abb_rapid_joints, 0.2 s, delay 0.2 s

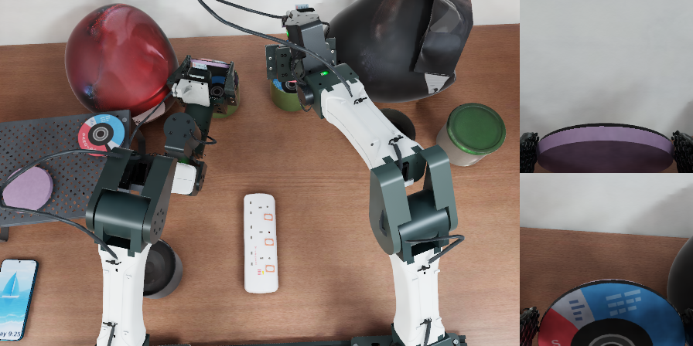R joints 19 129 105 -16 9 10, 598 -79 154, 77 8 -63, 9 -100 -2, 87. L joints -15 139 67 80 0 0, 572 100 155, 96 -24 16, -25 -97 2, 89. Camera 42 10 909, 36 0 -93, -4 -100 -1
T_ROB_R: MoveAbsJ [18.6,128.9,104.7,-15.6,8.9,9.8], vmax, fine, tool0;
T_ROB_R: g_MoveTo 87.3;
T_ROB_L: MoveAbsJ [-15.2,138.9,67.1,79.9,-0.4,-0.2], vmax, fine, tool0;
T_ROB_L: g_MoveTo 88.9;

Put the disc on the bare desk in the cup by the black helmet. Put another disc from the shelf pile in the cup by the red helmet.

T_ROB_R: MoveAbsJ [19.0,131.8,101.7,-12.8,8.5,9.2], vmax, fine, tool0;
T_ROB_R: g_MoveTo 72.4;
T_ROB_L: MoveAbsJ [-14.8,145.2,69.2,84.9,0.7,0.3], vmax, fine, tool0;
T_ROB_L: g_MoveTo 71.7;
